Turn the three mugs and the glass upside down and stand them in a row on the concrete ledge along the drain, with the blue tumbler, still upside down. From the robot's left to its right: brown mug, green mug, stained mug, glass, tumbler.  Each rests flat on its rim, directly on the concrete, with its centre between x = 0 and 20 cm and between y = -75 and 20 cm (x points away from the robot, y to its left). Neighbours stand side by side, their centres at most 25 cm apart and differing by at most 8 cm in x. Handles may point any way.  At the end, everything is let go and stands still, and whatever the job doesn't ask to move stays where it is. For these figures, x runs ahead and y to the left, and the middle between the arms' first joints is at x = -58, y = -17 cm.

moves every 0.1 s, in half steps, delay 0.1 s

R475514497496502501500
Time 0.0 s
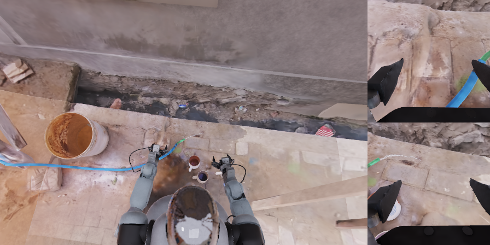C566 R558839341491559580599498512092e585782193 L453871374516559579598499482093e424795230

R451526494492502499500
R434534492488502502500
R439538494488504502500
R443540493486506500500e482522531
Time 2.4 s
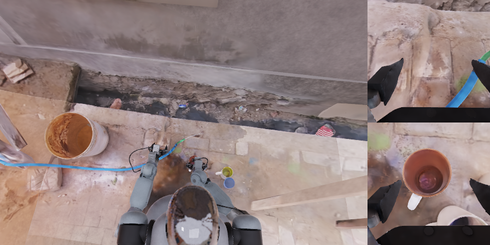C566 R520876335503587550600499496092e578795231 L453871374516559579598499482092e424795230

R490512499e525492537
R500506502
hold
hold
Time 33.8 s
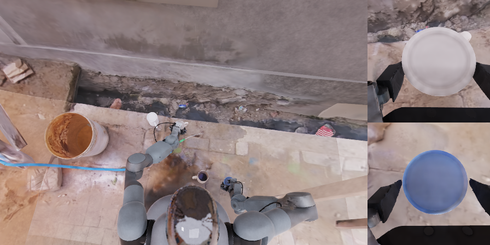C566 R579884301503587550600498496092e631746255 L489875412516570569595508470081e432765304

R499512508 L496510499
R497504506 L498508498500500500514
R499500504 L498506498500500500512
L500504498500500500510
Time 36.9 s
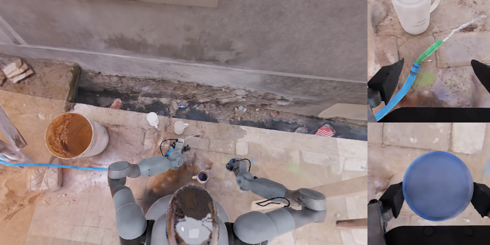C566 R586865333503587550600499496075e635735256 L493867371510580559597504478091e410765294

R516492562 L518506437490494499500e501526474
R515490555 L517506445492496497500
R517490556 L519506447492496497500
R516494560e491514511 L516508439488492500500
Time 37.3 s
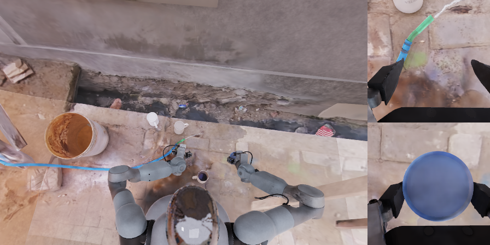C566 R589863343503587550600499496075e633735259 L495869359508584554598503481091e410769290

R513490553e493512507 L518506449492494499500
R514492549 L520502451492496497500
R515496555 L515506442488494500500
R514490549 L515504456492496499500
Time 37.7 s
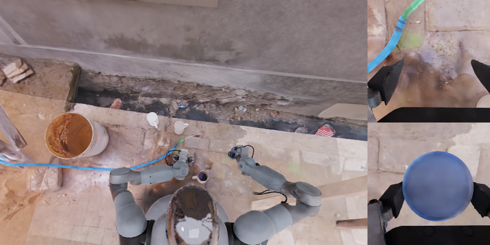C566 R591863353503587549600499496075e632737262 L497871347506588548599502485091e411772288

R516490548 L517504456492496497500e505520479
R515494553 L513508444490492499500e507524475
R519488568 L519510431486492498500
R520488566 L522508435486492498500
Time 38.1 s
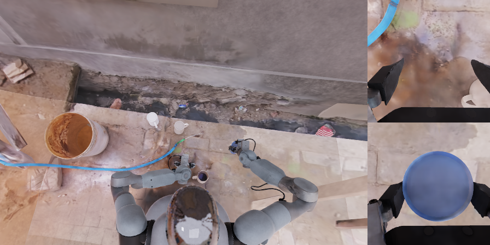C566 R593861364503587550600499496075e630739267 L499873335504591541599501489091e412776284

R520492562504500499490e484516520 L517506443488492500500
R518494560e482518518 L519506441486492498500
R517500552 L515506444486492498500
R514500551 L514506450488492500500
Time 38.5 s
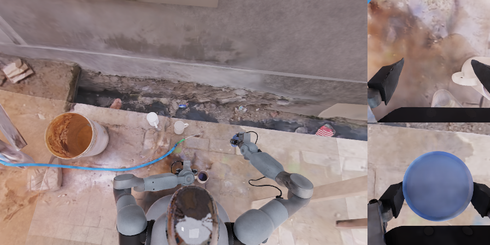C566 R596860376502586551600500496075e626741272 L502875323502595531600499495091e415779281

R515500553 L516506452486492500500
R516500550 L516506452486492498500
R516504544 L513504458488492498500
R513504543 L511506458486492500500
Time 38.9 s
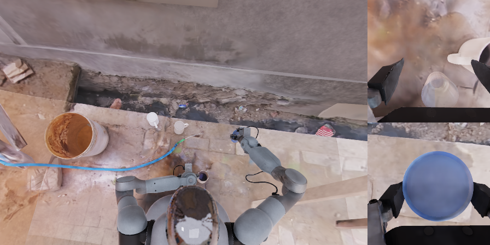C566 R597861385502586551600500496075e622743277 L505877312501598522600499500091e417781279

R511506541 L512504464486492500500
R511508539 L510504466488490500500
R513514537 L508506465488490500500
R512516533 L510506465488492500500
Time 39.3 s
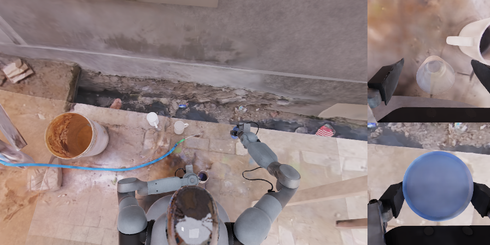C566 R598863393502586551600500496075e617746283 L507877303500599512600499506091e419783277

R511516527 L506506471490494499500e507496511
R509512523 L505506477492494499500e506492517
R508510519502502498490 L502504486494496501500
R508508515 L502504488
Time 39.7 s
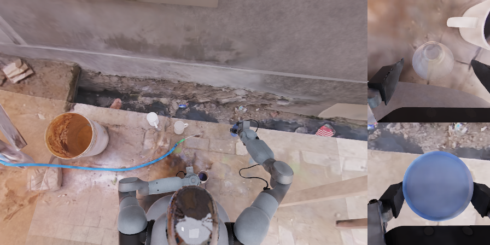C566 R599865399502586551600500496075e612748287 L508878297500600504599499510091e420783278

R505508511 L504502487496498501500
R505508511 L502504486496496501500e504492516
R505508511 L502504488496496501500e505490522
R505508509 L503502494496498501500
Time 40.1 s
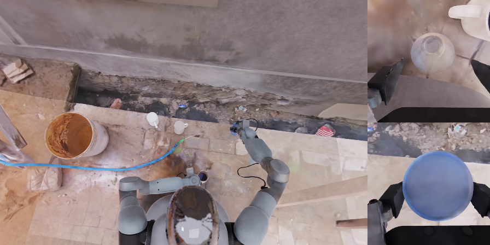C566 R600867402503585552600500495075e609749289 L509879293500600501599500512091e421783279

R505504505 L504502498
R504502501
hold
hold
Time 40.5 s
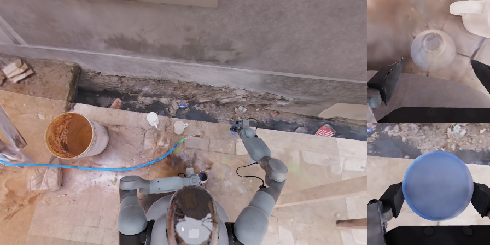C566 R600868403503585552600499495075e607750290 L509879292500600500599500513091e422782280

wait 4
R500510500 L498514498
R500520500 L496530499
R500528498 L494542497
R501530496 L496542497
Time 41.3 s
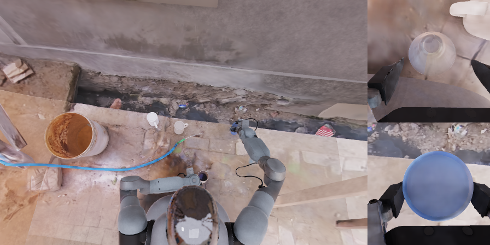C566 R600870403503585552600499496075e605751291 L509883293501600500599499513091e422783280

R504524498 L496536497e511500507
R504520498 L496530497e507496511
R504516498 L496522501
R502514498 L496518501
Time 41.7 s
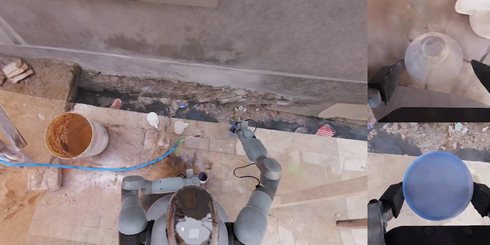C566 R600874403503585552600499496075e602754292 L509889292500600500599500513091e424783280

R502512498 L498516498
R502512498 L498518496
R502512498 L498518496
R502510498 L496514499
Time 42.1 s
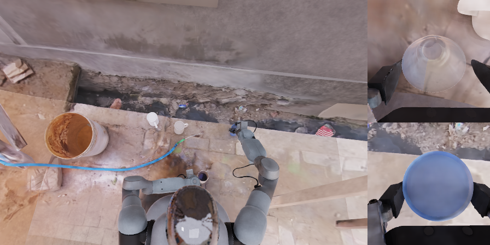C566 R600876403503585552600499495075e600755293 L509893293501600500599500514091e425784280

R502506498500500498519 L498508498
R502504498500500498519 L499504496
R500504498500500500516 L499502496
R500504498500500500507
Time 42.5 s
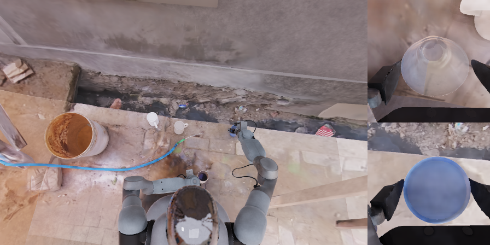C566 R600877403504585552600498496088e600756293 L509894293500600500599500514091e425784280

R501504496
hold
hold
hold
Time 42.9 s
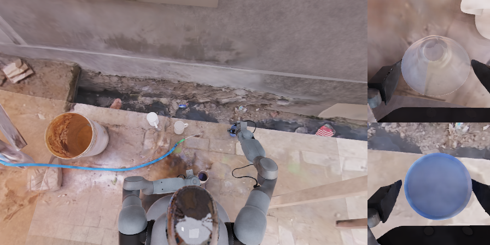C566 R599877403504585552600498496092e600756293 L509894292500600500599500513091e425784280

hold
hold
L498500500500500500460
L500500500500500500460
L500500500500500500460
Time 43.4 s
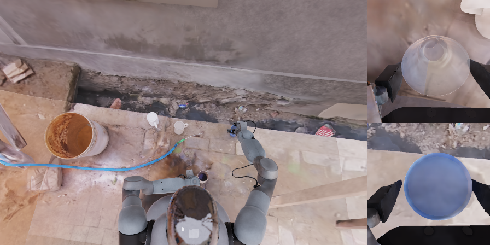C566 R600877403504585552600498496092e600756293 L509894292500600500599500513078e425784280

L500498500500500500460
R500466488 L500464500500500500460
R499430474 L500430500500500500460
R471414465501498510500 L511416505503498490490
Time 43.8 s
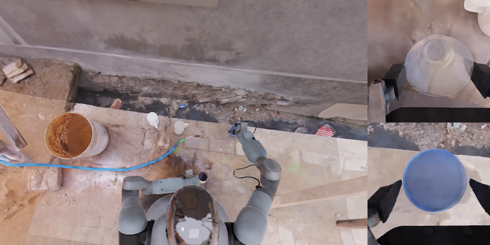C566 R601874400505586551600497495092e605753290 L507890292499600499599501513074e423783280

R438418455500496516500 L513420504504498481490
R427446451499496524500 L507434505505496477490
R426464459500496530500 L511440511506496471490e430470491
R447482466499498524500 L509452509505496475490e442472491
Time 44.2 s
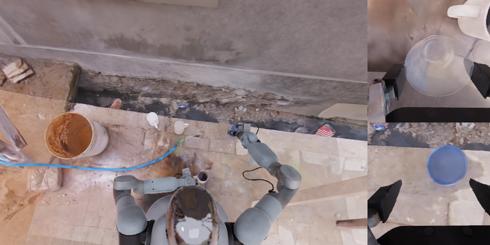C566 R592861391494586551599510496092e619745281 L509876293512599503598488515074e413778280

R449484466499498524500 L506454517505496475490
R443478463498500531500 L511450525506496471490
R458482469499500522500 L505462524505496477490
R456484469499498522500 L509464525505496475490
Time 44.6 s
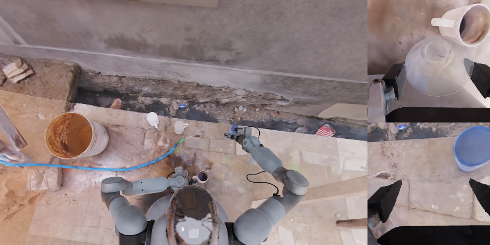C566 R582857383478584550596528496092e624744275 L510868298530595507594470517074e400772277

R443480463498498533500 L510458535506496469490
R462486473499500522500 L502470530503496479490
R466486472497500523500 L506470533505496477490
R445478465498498533500 L513464543506496467490
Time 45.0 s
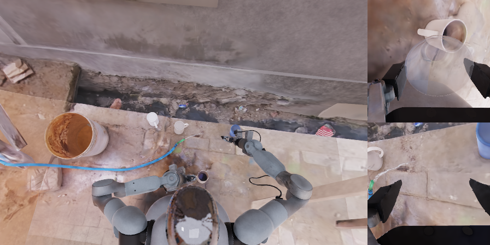C566 R573854377463579548590544497092e626743270 L511861304546588512586452518074e392768273

R466488474499500520500 L498478534504496481490
R470490474497500521500 L499482538506494481490e483494476
R452478470498500533500 L512470549506494467490e480494470
R451482462497500537500 L500474563508492465490
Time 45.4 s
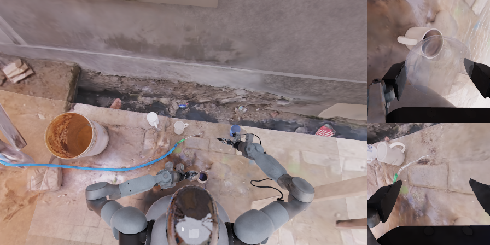C566 R564851371447571547579561496092e628744267 L514855311563576516574435517074e387765268

R453486462497498537500 L498478565508492467490
R459484467497500537500 L499482557508492467490
R462486469496500535500 L501484556508492467490
R462488471496500535500 L499488553506492467490
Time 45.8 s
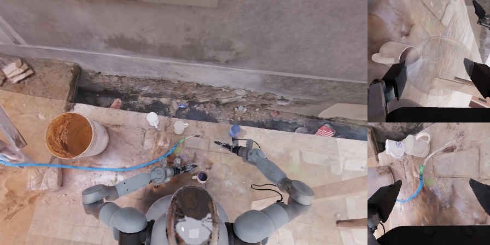C566 R554847362430555545560580496092e628746264 L516849322580556523553417516074e385765265

R462488473497500537500 L501488554508492467490
R466490474497500537500 L500490550508492467490
R471492476496500535500 L498490547508494465490
R473492479496500535500 L498492545508494465490
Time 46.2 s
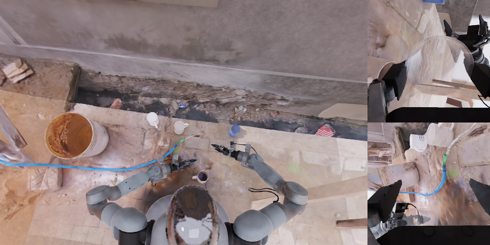C566 R545844356417535543536593494092e625752263 L517845332590531529529405513074e389770264

R475492481496500535500 L496496545506492467490
R473494481497500527500 L498496545503492477490e541534503
R475498481498502516500 L498496545502494488490e531522506
R478494483498502512500 L499486540504496487490
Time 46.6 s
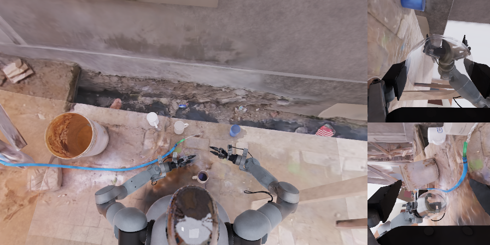C566 R539841351411517542515599493092e620759264 L518843339594511533508401510074e397776265

R480492484499500510500 L500488532503498490490
R481490490501500508500 L499494526501498494490
R485492492501500506500 L499492524503498496490
R487490494499500506500e497496510 L501490522503498494490
